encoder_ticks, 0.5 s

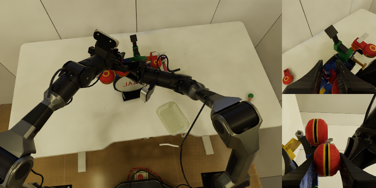R joints 21 114 -66 -60 -61 -55, 400 21 227, 35 94 1, -4 1 100, 39. L joints -33 98 -85 -3 25 7, 438 33 271, 68 -46 -56, -59 -81 -4, 23. Camera -7 -15 868, 43 -3 -90, -7 -100 -1
2282,3344,1300,1371,1349,1417,39,1673,3158,1081,2012,2328,2123,23

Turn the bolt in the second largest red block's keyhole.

2282,3344,1300,1371,1349,1417,0,1669,3150,1125,2069,2284,2055,22
